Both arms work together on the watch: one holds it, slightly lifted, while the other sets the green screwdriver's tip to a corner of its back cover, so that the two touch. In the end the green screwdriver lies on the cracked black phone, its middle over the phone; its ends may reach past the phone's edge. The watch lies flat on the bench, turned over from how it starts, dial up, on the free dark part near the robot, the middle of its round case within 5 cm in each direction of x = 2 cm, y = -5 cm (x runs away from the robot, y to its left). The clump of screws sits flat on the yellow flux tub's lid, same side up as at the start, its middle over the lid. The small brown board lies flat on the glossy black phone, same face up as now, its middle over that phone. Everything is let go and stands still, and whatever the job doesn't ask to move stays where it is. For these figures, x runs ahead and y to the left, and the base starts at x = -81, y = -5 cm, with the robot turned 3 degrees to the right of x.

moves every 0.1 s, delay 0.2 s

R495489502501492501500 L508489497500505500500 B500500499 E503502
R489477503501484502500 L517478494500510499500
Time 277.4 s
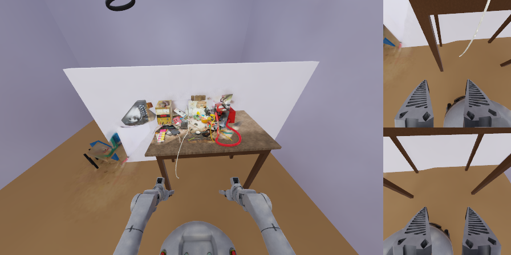C535 R571710345499589545600502499119e557604228 L451709347497586551600506497119e440604228 E500536

R490473501501480501500 L518474491500513500500
R491473501501480501500 L516474490500513501500
R492473501501480501500 L516474489500512501500
R492472503502480501500 L517473490499512500500
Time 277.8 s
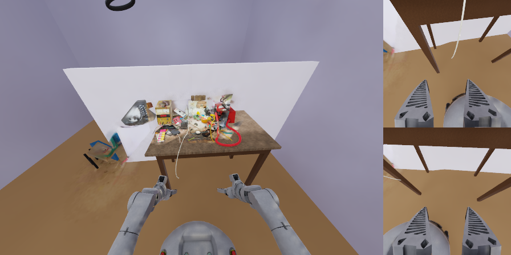C535 R565701347486588545598505521119e567605227 L459700346505586551599504483119e435603226 E500536

R492471505502480500500 L517473490499513500500
R490470506502480501500 L517473491500513500500
R490469507503480501500 L518473492500513500500
R490469508503480501500 L519474490500513500500
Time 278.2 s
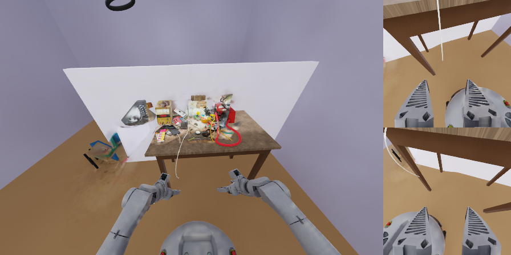C535 R560690348472587540588507547119e584603229 L467689342514586550594504466119e427600226 E500536

R489469507503480501500 L519473492500513500500
R490468508503480501500 L520473492500513499500
R489469507503479502500 L519472493500512499500
R490469508503480501500 L519472492500512500500
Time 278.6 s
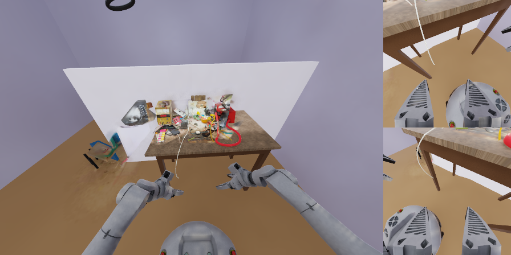C535 R554679350459585533571507570119e598598236 L475678338524585547587503450119e419597229 E500536

R491469508502480501500 L520472492500513500500
R490468508502480502500 L519472493500513500500
R492468511503481502500 L518472493500513500500
R490468510503480501500 L519472492500513500500
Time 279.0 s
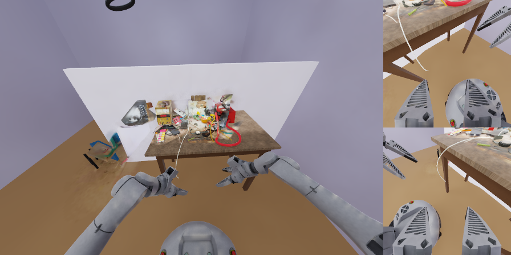C535 R548667351448583521548508588119e607592246 L484667335532585542576503436119e411592236 E500536

R490467510503480501500 L516472494500512501500
R492467512504481502500 L513472496500511503500e467455550
R491468511504481502500e510478537 L513469498501512503500e474457549
R491468511504480501500e508476539 L513465499502514502500e481460544
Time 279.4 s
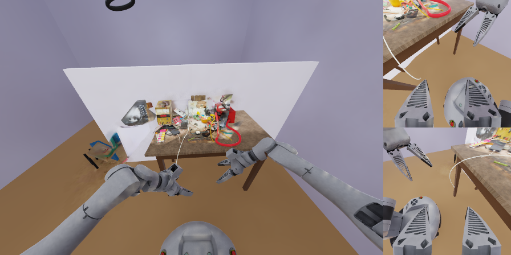C535 R542656353442581507521507598119e611587259 L494657330542584535564500423119e401583246 E500536

R495463516505481501500 L511466504503513501500
R491463514504481502500 L517469499502512500500
R493478510503488501500 L511481499501507500500e496482521
R500485513503497501500 L500492506
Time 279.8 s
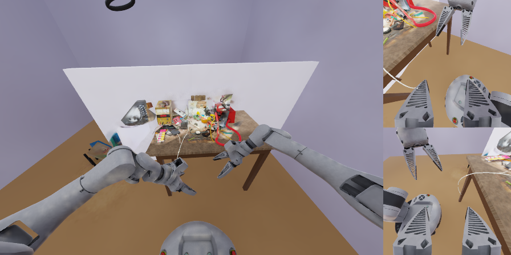C535 R537645353440579492492505600119e612581272 L501645326547584527549501413119e394570261 E500536

R500496503 L499498504
hold
hold
hold
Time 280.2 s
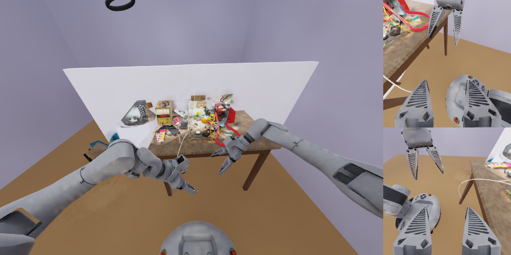C535 R535640356440579490486502599119e612577278 L502642327548584526545502411119e393566266 E500536

B505500500
B510500501
B515499501
B519499501
B520499501
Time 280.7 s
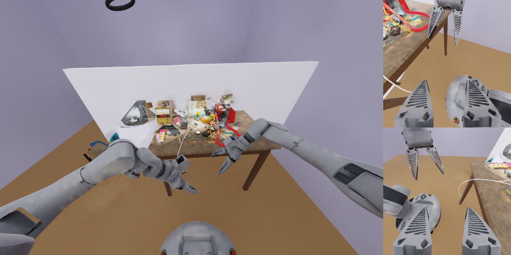C535 R535640356440579490486502599119e612577278 L502642327548584526545502411119e393566266 E500536

B521499501
B521499502
B522499502
B522499502
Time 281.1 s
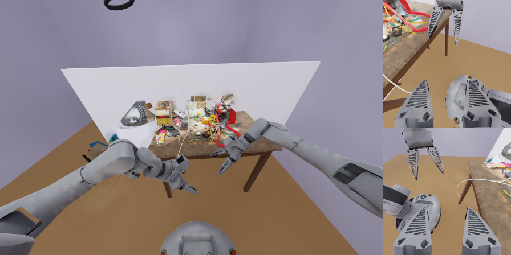C535 R532644357440579490486502599119e608581279 L498646328548584526545502411119e389570267 E500536

B522499502
B522499502
B521499502
B521499502
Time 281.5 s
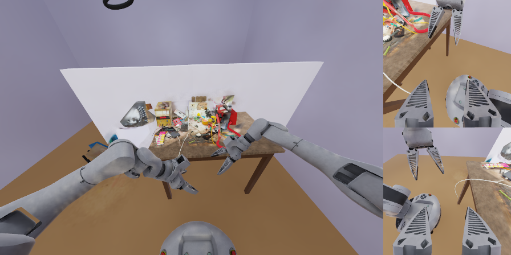C535 R531646357439579490486502599119e607583279 L498647328548584526545502411119e388572267 E500536

B521498501
B522498501
B522498502
B522498502
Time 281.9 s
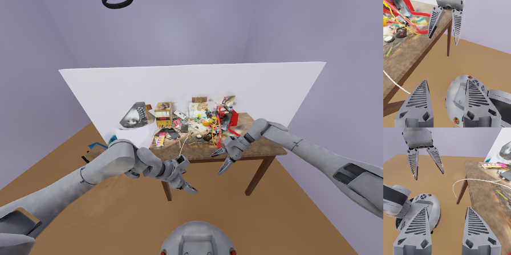C535 R533642357440579489486502599119e610579279 L500644328548584526546502411119e391568266 E500536

B522498502
B522498502
B522498502
B522498502
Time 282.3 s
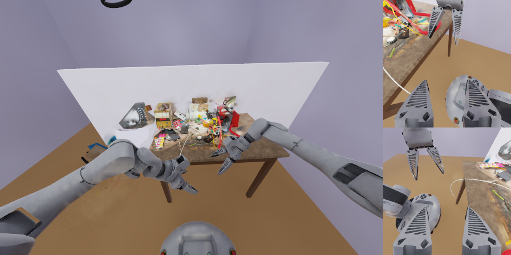C535 R534643357440579489485502599119e611580279 L501644328547584526546502411119e392569265 E500536

B521498501
B521498501
B521498502
B521498502
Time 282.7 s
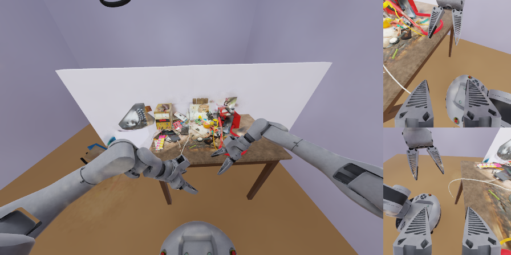C536 R535646353439579490486502599119e611583275 L502648325548584526545502411119e393572263 E500536

B522498502
B522498502
B522498501
B522498501
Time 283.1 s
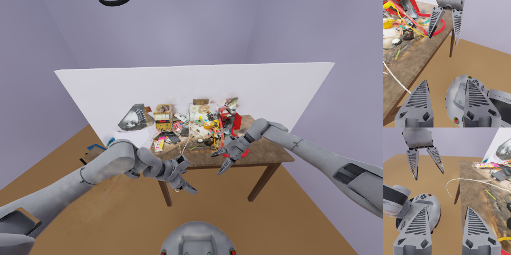C536 R526646355439579490487502599119e601583276 L492648326548584526544502410119e382572266 E500536

B522498502
B522498502
B522498502
B522498502
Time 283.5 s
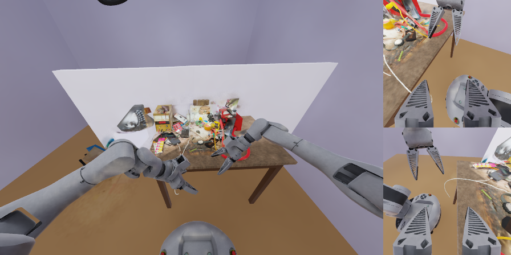C535 R531646361440579488484502599119e609583284 L498647331547584527547502412119e390572268 E500536

B521498502
B521498502
B521498502
B521498501
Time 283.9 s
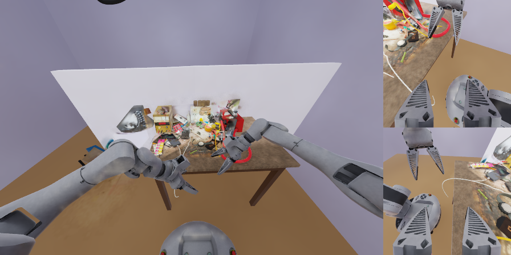C536 R531644356440579489484502599119e609581279 L498645326547584527547502412119e390570263 E500536

B522498501
B522498502
B522498502
B522498502
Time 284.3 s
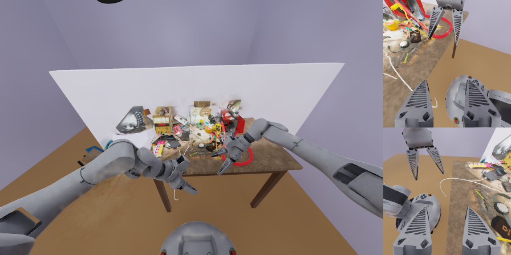C536 R535650356439579490486502599119e611587278 L502651328548584526545502411119e393576267 E500536

B522498502
B522498502
B522498502
B522498502
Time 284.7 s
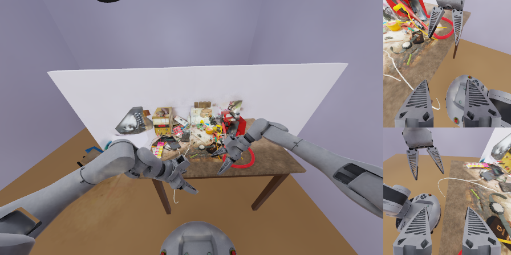C536 R531645353440579489485502599119e609583275 L498647324547584526546502411119e390572261 E500536

B521498501
B521498501
B521498502
B521498502
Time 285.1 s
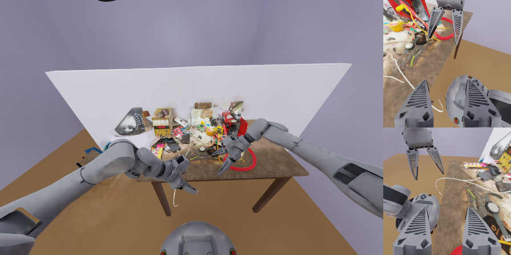C535 R532644359439579490487502599119e607581280 L498646330548584526545502411119e388570270 E500536

B522498502
B522498502
B522498502
B522498502
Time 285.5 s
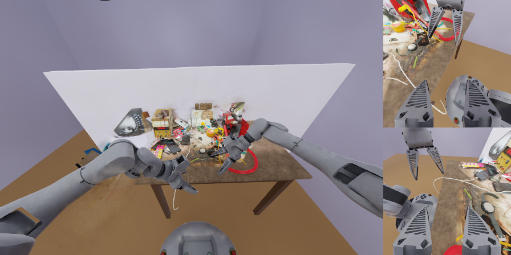C536 R530642360440579489485502599119e607580282 L497644330547584527546502411119e389569268 E500536

B522498501
B522498501
B521499502
B521499502
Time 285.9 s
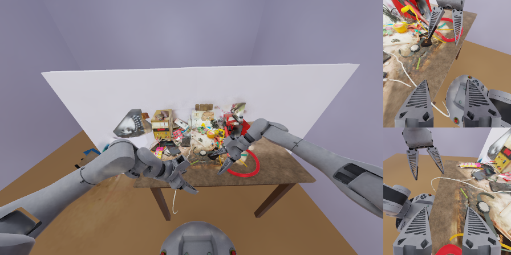C535 R533644356440579490486502599119e609581278 L500645327548584526545502411119e391570266 E500536

B521499502
B522499502
B522499502
B522499501
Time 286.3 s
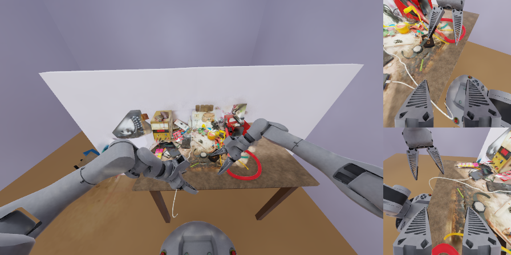C535 R533641357439579490486502599119e610578279 L500643328548584526545502411119e391567267 E500536

B522499501
B522499502
B522499502
B522499502
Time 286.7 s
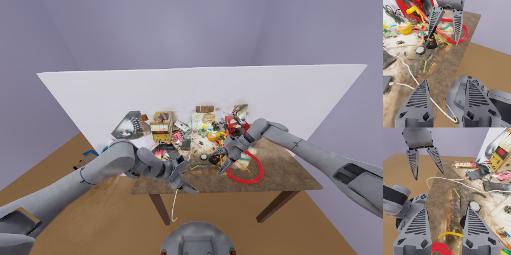C535 R534645361440579489485502599119e611583283 L501647331548584526546502411119e393572269 E500536

B521500502
B521500502
B521500502
B522500502
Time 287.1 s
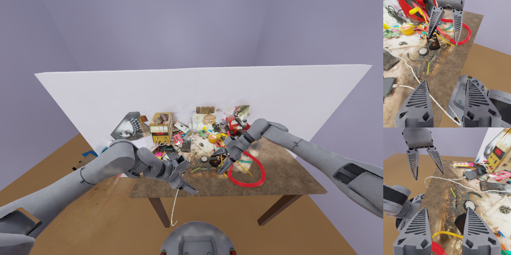C535 R534644357440579489486502599119e611581279 L501645328548584526546502411119e392570266 E500536

B522500501
B522500501
B522500502
B522500502
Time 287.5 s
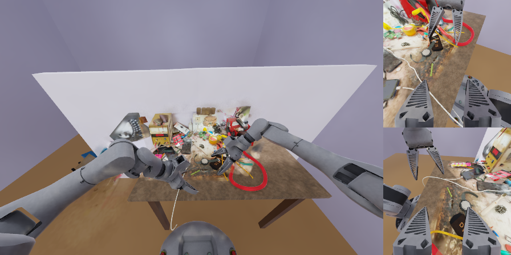C535 R531645358439579490486502599119e608582279 L498646329548584526545502411119e389571268 E500536

B522500502
B522501502
B522501502
B521501502
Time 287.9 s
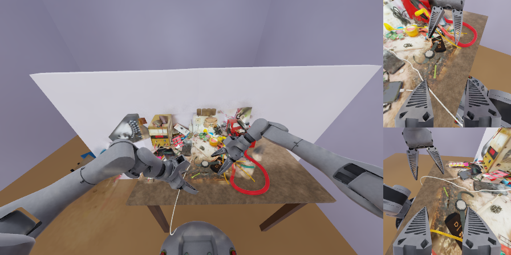C535 R533644356440579490486502599119e609581278 L500646327548584526546502411119e391571266 E500536

B521501502
B521501501
B522501501
B522501502
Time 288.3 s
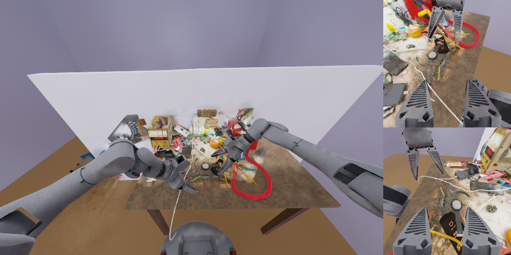C535 R532641360440579490486502599119e609579282 L499643331548584526546502411119e390568270 E500536

B522501502
B522501502
B517501501
B512501501
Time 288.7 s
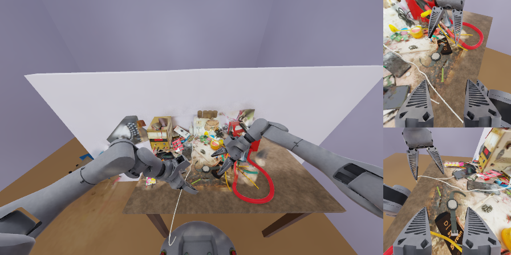C535 R529649358440579489486502599119e606586280 L496651329548584526546502411119e387575267 E500536

B507501501
hold
hold
hold
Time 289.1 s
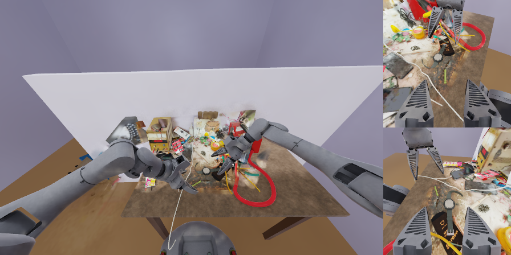C534 R534641358439579490486502599119e610578280 L501642330548584526545502411119e391567268 E500536

hold
R497505501500500500460 L501505501500500500460
R493510502500499500460 L503510503500501500460
R491512503501499499471 L503511506501501500460
R491511504e502493506 L503509508501500500460e499489512
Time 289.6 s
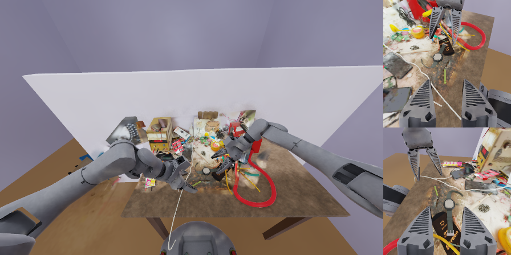C534 R533642358439579489486503599087e610578280 L501644329548584525545501411087e391567269 E500536

R491512503e504491507 L504510506500500500467e499488513
R495506509 L501507511501499501491
R493507506 L502507508
R492508503500499501500 L504508505e501495508
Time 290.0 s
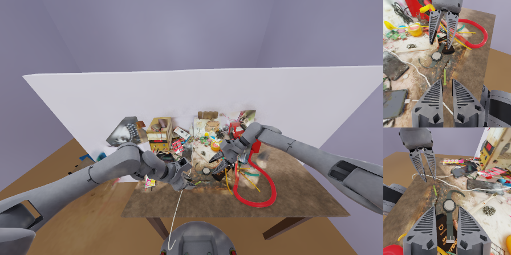C534 R530647358440580489485502599071e609577282 L503649331548584525544501410032e391564272 E500536

R494507502e502493507 L503506505e499491509
R494507501e505490507 L501502508
R498501508 L502504506
R496502505 L503505504
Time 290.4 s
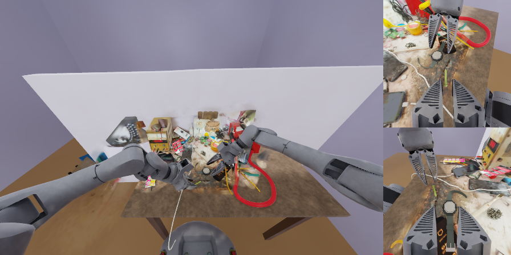C534 R526651358440579488484503599071e608577284 L504652332547584525545502411032e392563275 E500536

R494505501 L504504503
R495506501 L504504502e500494506
R496506501e502494504 L504504502e500492507
R496505500e504492505 L501500507
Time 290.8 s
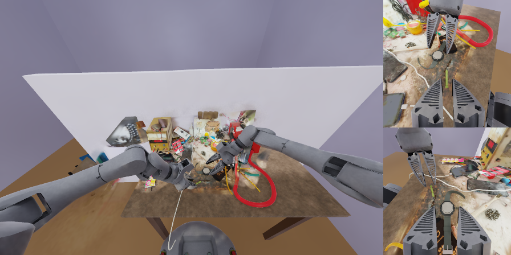C534 R525652359440579489485502599071e608576285 L505654332547584525545502411032e393564277 E500536

R498498506 L501501504
R498500504 L502503502
R497503501 L503503502
R496503501 L503502502e500495505
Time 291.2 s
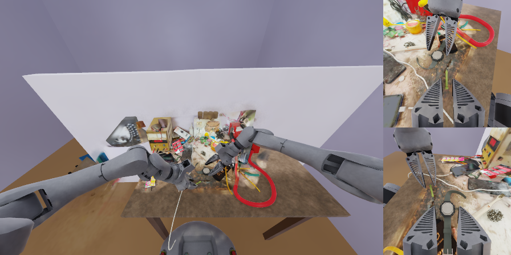C534 R524654359440579489485502599071e609574286 L506655333547584525545502411032e393562279 E500536

R496503500e502495503 L502502502e499494505
R497503500e503494503 L500499506
R499498505 L501501503
R499500503 L502502501
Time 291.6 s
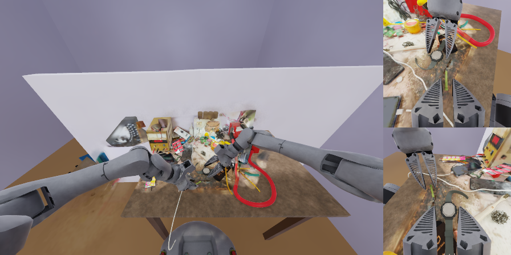C534 R523656358440579488484503599071e609574286 L506656334547584525545502411032e394561280 E500536

R498502501 L502502501
R498502501 L501502502
R497502500 L501502503e500495504
R497502500 L501502502e500495504
